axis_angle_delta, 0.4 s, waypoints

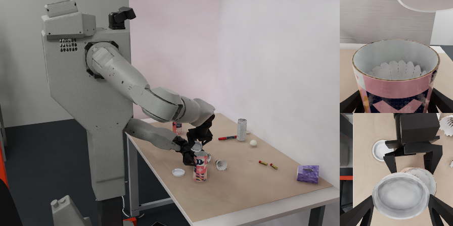R 389 -301 203, 0 41 -91, 100 0 0, 66. L 419 -291 93, 8 -100 -6, -100 -8 0, 68. Camera -334 -1689 941, 36 87 -34, 92 -39 0

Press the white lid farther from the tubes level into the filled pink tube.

right position: 2.4 -0.3 -0.2; rotation: 0.96 -0.23 -0.14 1.0; gripper: 6.2
left position: 0.0 0.0 0.0; gripper: 6.1
